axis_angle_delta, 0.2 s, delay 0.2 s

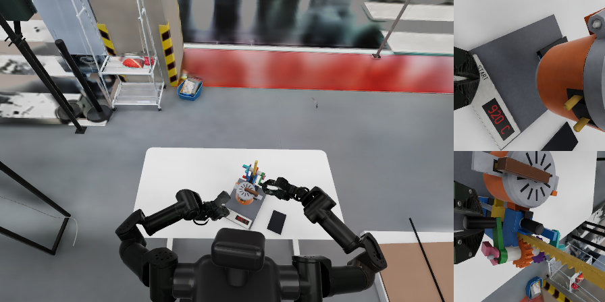R 493 -170 194, 50 60 -63, 86 -43 27, 17. L 395 22 68, 32 -47 -82, -83 -56 0, 0. Camera -109 45 1399, 56 -1 -83, 2 -100 2

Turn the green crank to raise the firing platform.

right position: 0.6 0.5 2.1; rotation: 0.30 -0.93 0.22 1.2; gripper: 0.0
left position: 0.0 0.0 0.0
